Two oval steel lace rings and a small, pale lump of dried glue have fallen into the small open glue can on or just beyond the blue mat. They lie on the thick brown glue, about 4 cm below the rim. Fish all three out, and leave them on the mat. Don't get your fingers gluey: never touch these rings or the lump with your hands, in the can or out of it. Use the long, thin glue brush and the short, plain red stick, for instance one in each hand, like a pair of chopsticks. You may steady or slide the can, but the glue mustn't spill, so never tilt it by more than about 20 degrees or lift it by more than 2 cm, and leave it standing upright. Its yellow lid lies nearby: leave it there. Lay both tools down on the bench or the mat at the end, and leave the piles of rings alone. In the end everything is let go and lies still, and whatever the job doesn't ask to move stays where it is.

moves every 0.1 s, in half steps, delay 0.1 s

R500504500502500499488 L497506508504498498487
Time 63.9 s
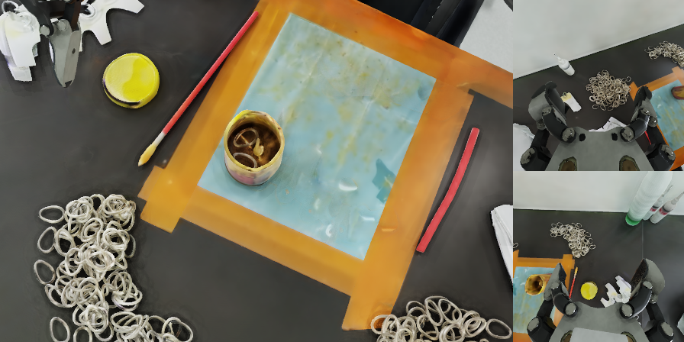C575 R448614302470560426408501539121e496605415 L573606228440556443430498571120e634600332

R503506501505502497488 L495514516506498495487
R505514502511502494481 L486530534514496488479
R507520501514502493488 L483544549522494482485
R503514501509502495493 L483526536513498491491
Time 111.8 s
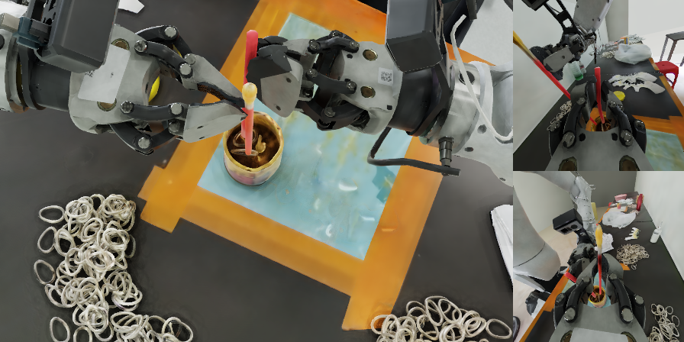C575 R503597286598505482482514403005e452543358 L504611303402491516514522597008e636578289

R501546502 L501542502e494524519
R501534502 L499528498
R501522502 L499518498
R500512504 L500508496
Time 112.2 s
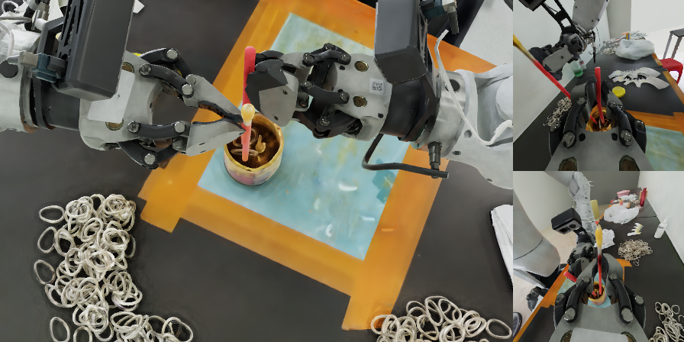C575 R503603285598506483483515403005e454547355 L504617304402492516514522597008e635581292

R499506507 L500504496
R498504510 L499502494
R498504510 L499500494
R498504510 L497500490
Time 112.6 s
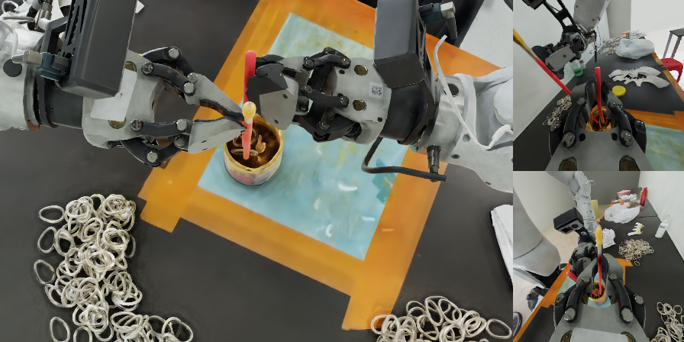C575 R503604287598506483483515403005e454548355 L504618303402492516514522597008e635581292

R500504509 L496498488
R498502505 L497496490
L497494495
R499500503 L497494495
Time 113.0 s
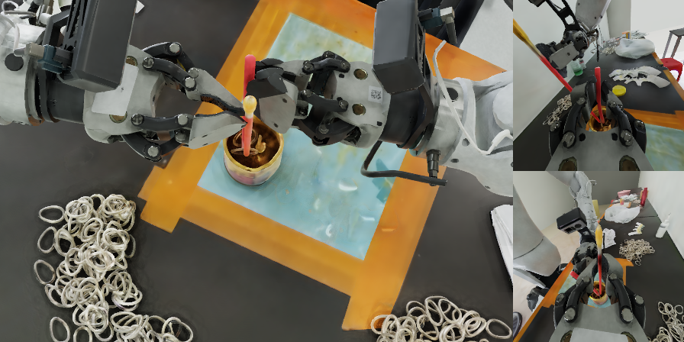C575 R503604287598506483483515403005e454547356 L504618303402492516514521597008e634581292

R499500503 L497492495
R496498502 L499490494
R496496502 L499488494
R497492504 L500486496
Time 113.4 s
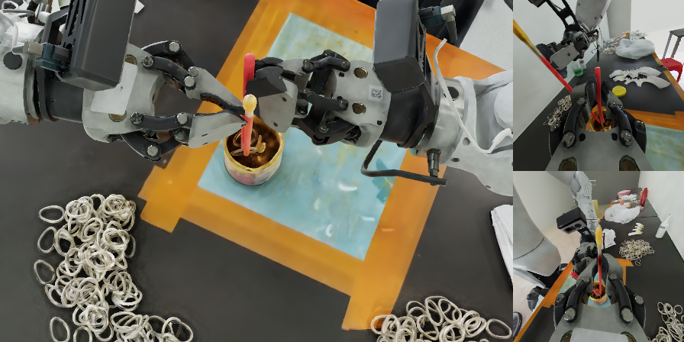C575 R503603287598506483483515403005e453546356 L504617303402492516514521597008e635581292

R499490503 L500484496
R499486503 L500478496
R499482503 L499476494
R499476503 L500470496
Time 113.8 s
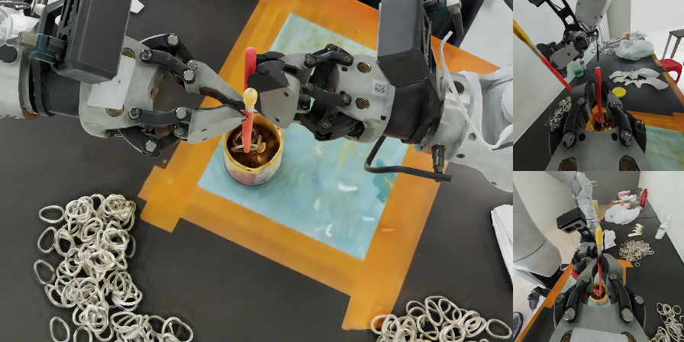C575 R503600288598506483483515403005e452544357 L504614303402492516514521597008e636579291

R500474504 L502468495
R499470503 L502464495
R499468503 L502462495
R499474503 L500466496
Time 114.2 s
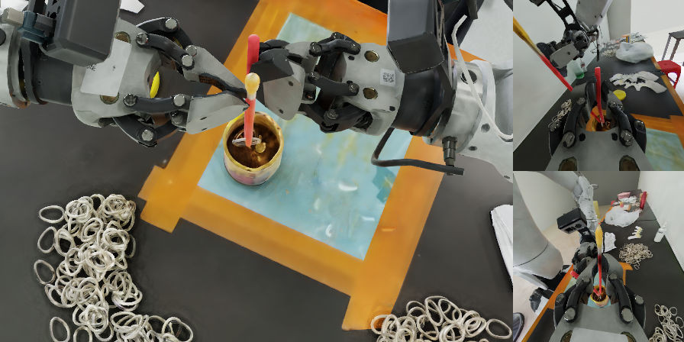C575 R504593288598505483483515403005e451539358 L505608303402492516514521597008e638577290

R497480504 L500470496
R497486504 L500478496
R499490503 L500482496
R499496503 L498490496
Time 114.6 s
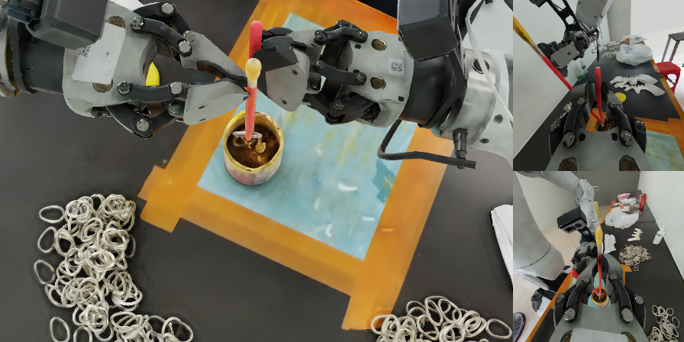C575 R504589288598506483483515403005e450535358 L505604303402492516514521597008e639576289

L497492495
R499502503 L497496495
R499504503 L498496496
R499504503 L498496496
R499504503 L498496496
L500496496
L500496496
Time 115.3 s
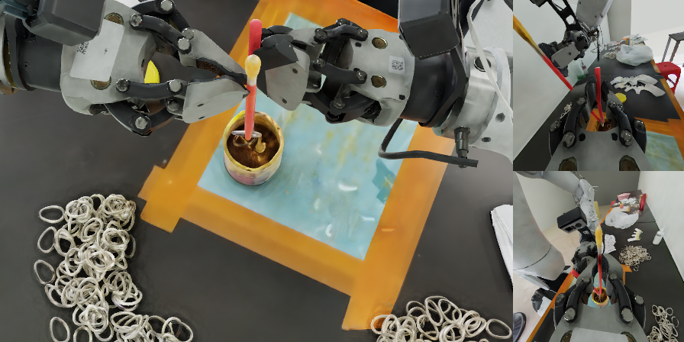C575 R503589288598506483483515403005e450534358 L505603302402492516514522597008e640576289

hold
Le504506507
Le504506507
hold
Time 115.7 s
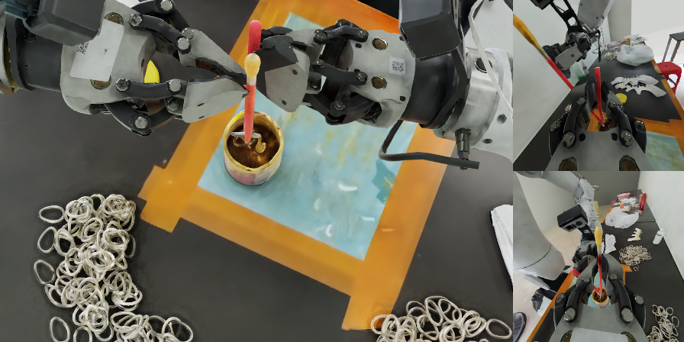C575 R503589288598506483483515403005e450534358 L505603302402492515513522597008e640576289

hold
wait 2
R502500499 L501502502
R504500500 L504502503
R511498499 L510500502
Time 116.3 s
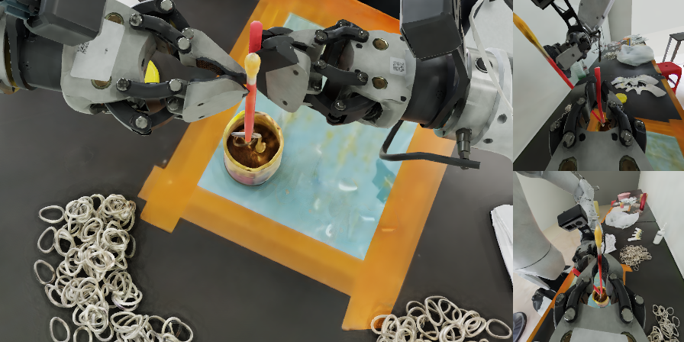C575 R504590288598506483483515403005e450534358 L505603302402492515513522597008e641576290

R515498499 L516500501
R521498501 L522500500
R525498501 L528502501
R532498501 L534502500
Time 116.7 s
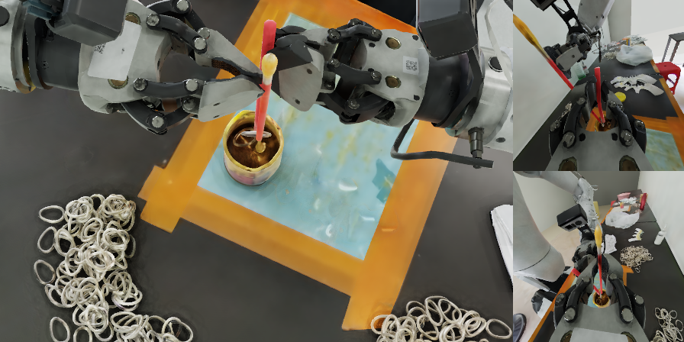C575 R508590288598506483482515403005e451533358 L510603302402491516513522597008e644574290

R538498500 L539502502
R541498501 L542502503
R542496503 L544502502
R539498502 L539504502
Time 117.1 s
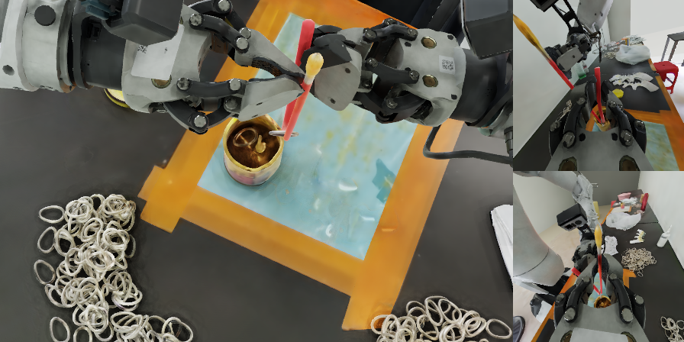C575 R515590289598506483482515403005e452532357 L517602302402491516513522597008e649571291

R535500502e516484483 L535508502
R528510501e518490479 L530514502
R523516501 L526520502
R518526500 L519532502
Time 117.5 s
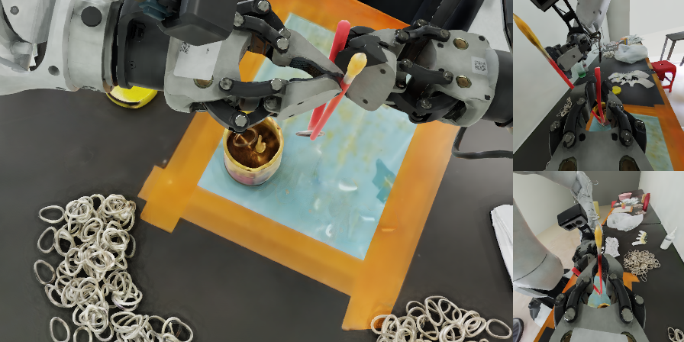C575 R521592289598506483483515403005e454531354 L522604303402491516513522597008e652569292

R513534500 L513542500
R508544498 L507552501
R504550500 L504556500
R504552498 L502558499
